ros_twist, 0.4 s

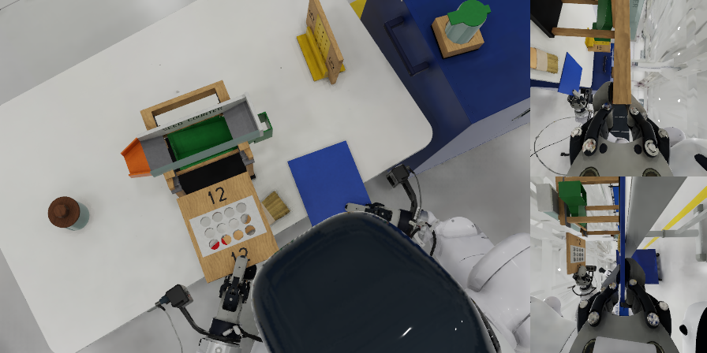R 240 -217 2, 76 65 0, 0 0 -100, 4. L 264 52 225, 67 -74 -3, 4 0 100, 12. Camera 195 47 1314, 16 -11 -98, -56 -83 0

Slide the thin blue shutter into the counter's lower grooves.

right_twist: {linear: {x: 0.000, y: 0.000, z: 0.000}, angular: {x: 0.00, y: 0.00, z: 0.00}}
right_gripper: {position: 0.000}
left_twist: {linear: {x: 0.004, y: -0.013, z: 0.009}, angular: {x: -0.02, y: -0.10, z: 0.00}}
left_gripper: {position: 0.000}
